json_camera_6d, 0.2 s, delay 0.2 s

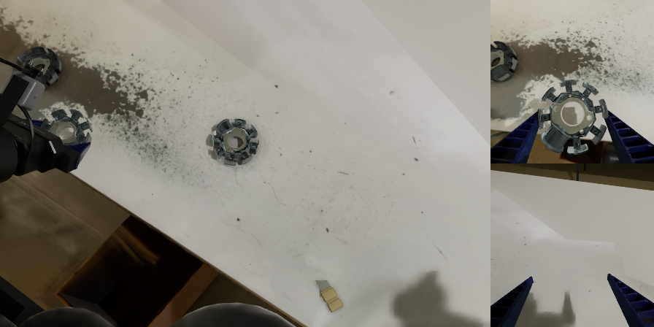R 438 133 528, 22 -48 85, 96 26 -10, 103. L -302 -49 778, 29 -26 92, 89 42 -17, 83. Camera 771, 0 -37 -93
{"right": {"position": [0.438, 0.133, 0.528], "rotation": [0.173, -0.837, -0.520, 0.960, 0.261, -0.100], "gripper": 0.103}, "left": {"position": [-0.302, -0.049, 0.778], "rotation": [0.344, -0.870, -0.353, 0.892, 0.420, -0.167], "gripper": 0.083}}

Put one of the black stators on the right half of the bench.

{"right": {"position": [0.438, 0.133, 0.528], "rotation": [0.173, -0.837, -0.520, 0.960, 0.261, -0.100], "gripper": 0.103}, "left": {"position": [-0.282, -0.052, 0.777], "rotation": [0.348, -0.865, -0.362, 0.888, 0.427, -0.168], "gripper": 0.043}}
